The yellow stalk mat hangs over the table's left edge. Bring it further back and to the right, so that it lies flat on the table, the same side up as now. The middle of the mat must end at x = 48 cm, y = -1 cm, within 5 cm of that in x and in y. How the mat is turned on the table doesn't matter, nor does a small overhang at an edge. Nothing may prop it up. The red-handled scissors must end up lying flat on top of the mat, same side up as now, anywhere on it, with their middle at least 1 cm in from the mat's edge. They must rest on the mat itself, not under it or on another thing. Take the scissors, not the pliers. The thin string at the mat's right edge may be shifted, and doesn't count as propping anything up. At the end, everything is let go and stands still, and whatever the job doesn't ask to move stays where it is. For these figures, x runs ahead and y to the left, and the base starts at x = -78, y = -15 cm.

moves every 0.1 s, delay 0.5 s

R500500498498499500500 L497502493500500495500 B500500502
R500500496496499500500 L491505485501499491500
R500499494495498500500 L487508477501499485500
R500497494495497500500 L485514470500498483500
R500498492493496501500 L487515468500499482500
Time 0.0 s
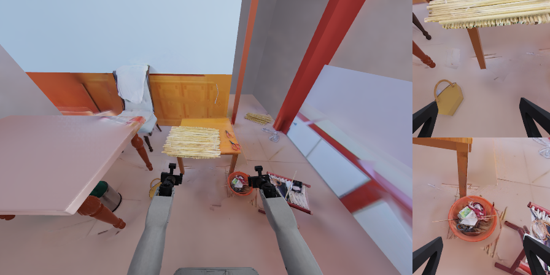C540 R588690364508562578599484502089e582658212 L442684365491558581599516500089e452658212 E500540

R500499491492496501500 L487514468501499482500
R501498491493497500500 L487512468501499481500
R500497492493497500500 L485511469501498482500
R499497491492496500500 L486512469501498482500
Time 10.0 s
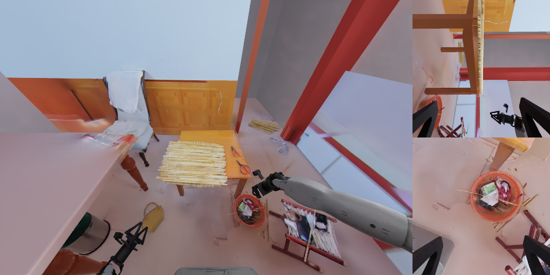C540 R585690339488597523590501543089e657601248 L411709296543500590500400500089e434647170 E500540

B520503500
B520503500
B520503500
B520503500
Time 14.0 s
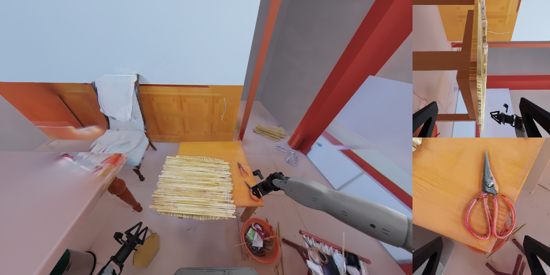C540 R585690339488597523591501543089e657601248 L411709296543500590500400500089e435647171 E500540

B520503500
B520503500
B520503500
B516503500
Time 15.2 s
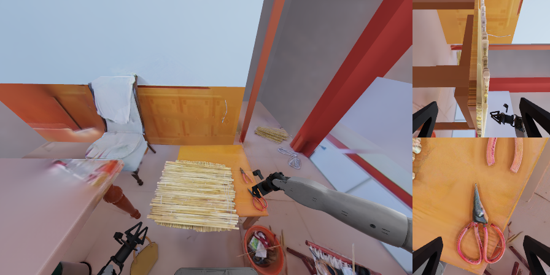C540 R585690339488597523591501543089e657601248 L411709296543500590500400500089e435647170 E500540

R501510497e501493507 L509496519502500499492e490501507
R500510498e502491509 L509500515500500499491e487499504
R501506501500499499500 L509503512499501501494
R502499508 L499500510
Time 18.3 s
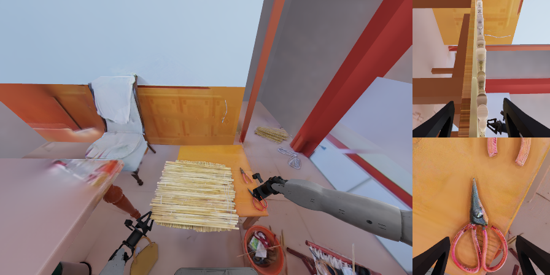C540 R587698338489597523590500543064e657596253 L418707310543499590500400499053e429648177 E500540

R500509502 L500503498
R502506502 L501502499
R500504501 L501502499
R500504501500500499460 L501502500500500499460
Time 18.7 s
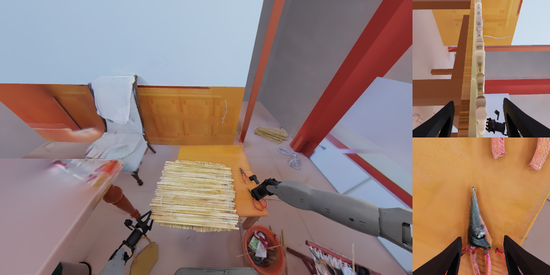C540 R584708340488597523590501544046e653601257 L418707311542499591500400499053e428648177 E500540

R500504501500500499460 L500502500500500499460
R502504501501500499467 L500501501500500500460
R504504501501500499471 L500500501500500500479
R503504501501500499471 L500500501500500500479
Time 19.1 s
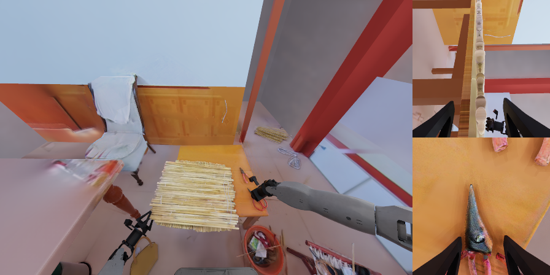C540 R584709340487597522590502544046e653601258 L418707310543500590500400499053e426647177 E500540

R503504501501500499471 L500501500500500500479
R503493501
R503484501
R501485500
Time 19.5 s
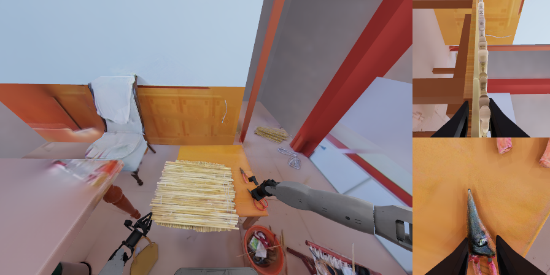C540 R583709340487597522590502544029e652601258 L418707310543500590500400500022e426647177 E500540

R497486499 Le493499500
R494485502 Le492498500
R493485503
R492487502
R494490501 L502502500
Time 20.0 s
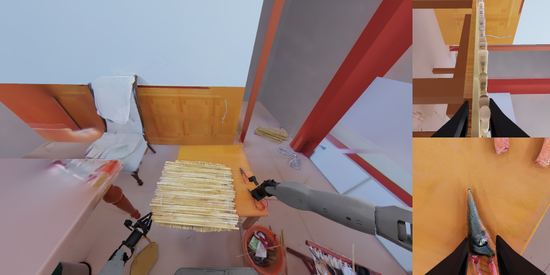C540 R583708339488597522589501545029e653600258 L418707310543500590500400500022e426647176 E500540

R495491500e502493505 L502503500
R495491501e502493506 L501502500
R495487505
R496489505
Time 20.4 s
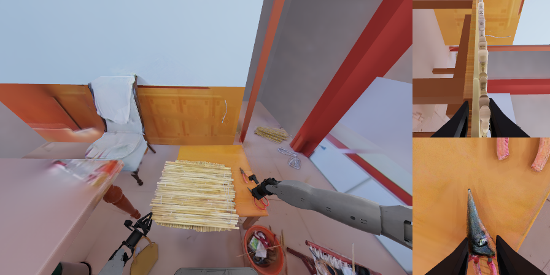C540 R582704339489597523590500544029e654599258 L418707310542500591500400500022e425646176 E500540

R497494501 Le494499500
R498497500 Le494499500
R498498500
R498498500 L500502500
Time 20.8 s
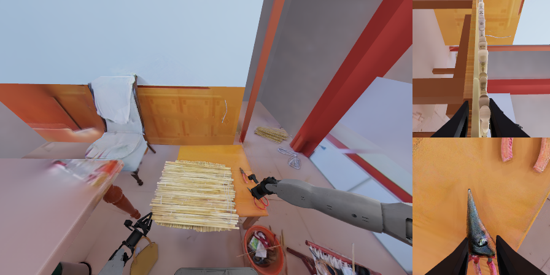C540 R581702339489597522590500545029e654597259 L418707310542500591500400500022e425646176 E500540

R498499500 L501502499
L501502499
L501502500
L500502500
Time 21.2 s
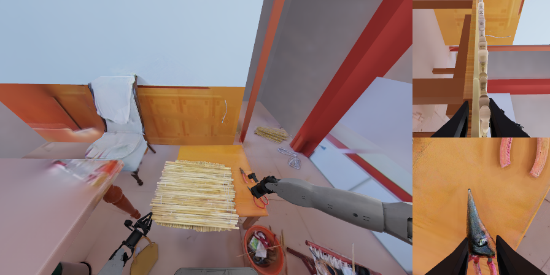C540 R581700340489597523590500544029e654596259 L418707310543500591500400500022e423646176 E500540

hold
hold
hold
hold
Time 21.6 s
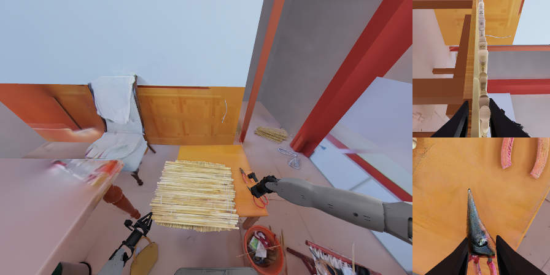C540 R580699340488597522590501545029e654596260 L418707310543500591500400500022e423646176 E500540

hold
R490501505 L499497500501499498490
R480502510 L500493500502500497490
R469502516 L502494506502500497490
R459502518 L504496512502500497490
R467502513 L504496513502500497490
R469502512 L505495523502499497490
R468503514 L506494530502499498490
R473503513e481505521 L506494529
R471502515e479504523 L507494533
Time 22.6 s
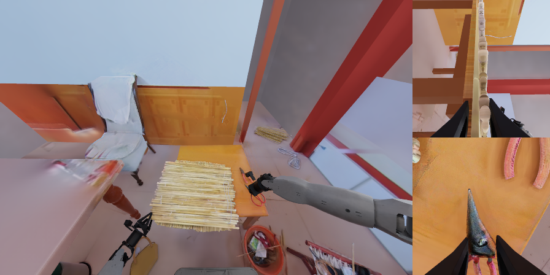C540 R575699343490597522590500543029e651599263 L418707310542500591500400500022e423646176 E500540

R467499519 L508495537502499498490
R468500515 L508494534502499498490
R466501513 L509493536502499498490
R466502515 L509494537502499498490
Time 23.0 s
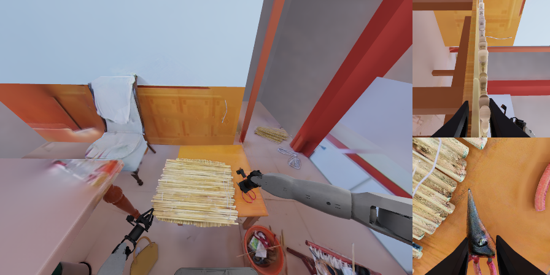C540 R562700349489597522590501544029e642603271 L419707318542500591500400500022e424648183 E500540

R471503513 L507494534502499498490
R471502515 L508493537502500498490
R466502515e471503521 L508494538502500498490
R469502512e474501519 L507494533502500498490
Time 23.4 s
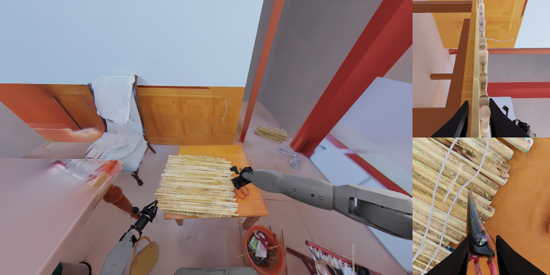C540 R552700353488597522590501544029e635605277 L421707328542500591500400500022e425650190 E500540

R466498517 L508493533502500498490
R466501517 L508494532502500498490
R470502513 L507494528502499498490
R471502514 L507493525502499498490
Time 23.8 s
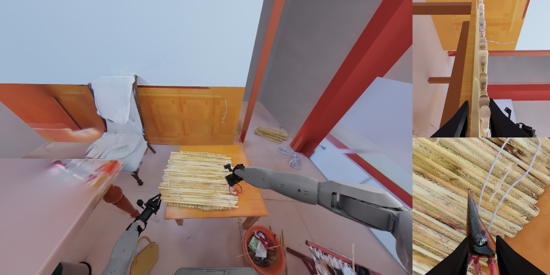C540 R541700359489597522590501544029e625607284 L423707341542500591500400500022e427653201 E500540

R468502513 L506494519502500498490
R468502512 L504495516502500498490
R472501510 L503496512
R479501509 L503497508
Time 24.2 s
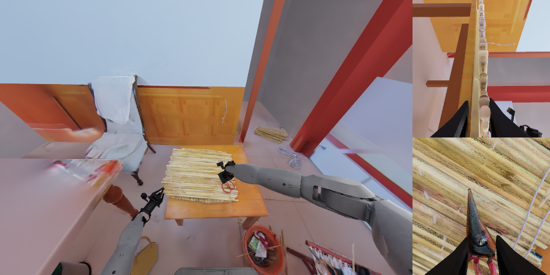C540 R531700364489597522590500544029e616608289 L425707350542500591500400500022e428654209 E500540

R482501507e482497510 L503498504501500499490
R486501507e485497509 L503498504
R489499508 L502499504
R491501506 L502500503
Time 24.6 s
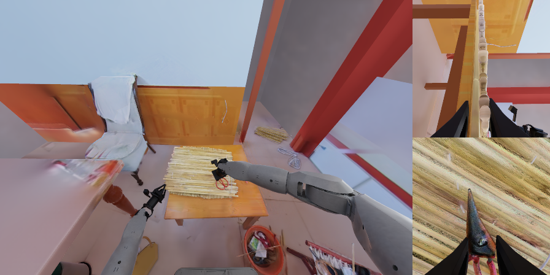C540 R518700369488597523590500545029e605609294 L426707356542500591500400500022e430654215 E500540

R491503504 L503500504501500500490
R490502503 L503500504
R490501503 L503501504500500500490
R492501503 L503501503
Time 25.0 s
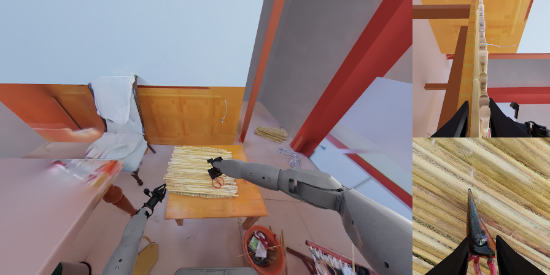C540 R514700371489597522590500544029e599609297 L426707356542500591500400500022e430654216 E500540

R495501503 L503501503
R497502502 L503500503
R499502501 L503500503
L503500503
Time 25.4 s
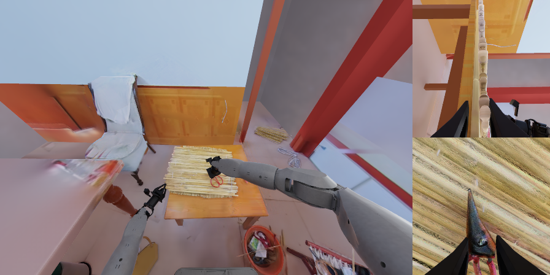C540 R511701373489597522590500544029e597609297 L426707357542500591500400500022e430654216 E500540

L503501503
R499502500 L503500502
L502500502
L501502500
